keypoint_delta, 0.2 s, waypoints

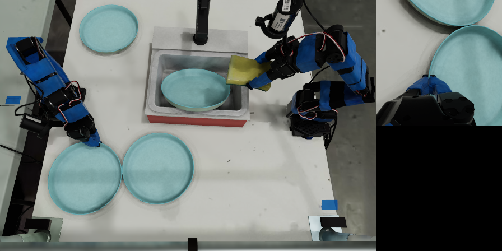R 150 466 292, -64 75 16, 23 -1 97, 43. L -238 641 172, 28 87 -41, -16 -38 -91, 2. Camera 669, 1 94 34, 100 -1 0

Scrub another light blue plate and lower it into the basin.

R500500500501499504498499496 L501485497501503507499499499
